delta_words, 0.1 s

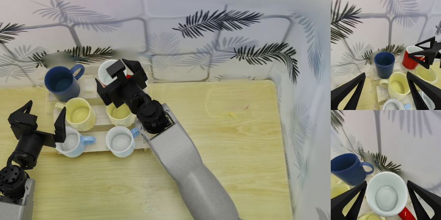R -145 1032 389, -56 40 72, 79 0 62, 89. L -304 993 275, 21 30 93, 98 -1 -22, 89. Camera 1292, 0 96 26, 100 0 0

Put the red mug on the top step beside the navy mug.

R open 1 L right 0 open 1
